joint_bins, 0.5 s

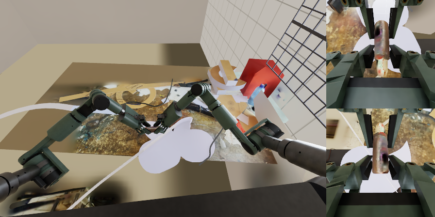R joints 136 -88 -103 -68 51 90 -56, 553 -17 142, -1 57 -82, 100 1 0, 32. L joints 47 93 -58 -79 -50 80 35, 553 30 145, -1 -57 -82, -100 1 1, 31. Torso joints 668. Base. Head -6 49. Camera 107 -7 821, 66 -7 -75, -10 -99 1

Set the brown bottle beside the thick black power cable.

128 128 128 128 128 128 128 205 128 128 128 128 128 128 128 0 128 128 128 128 128 128
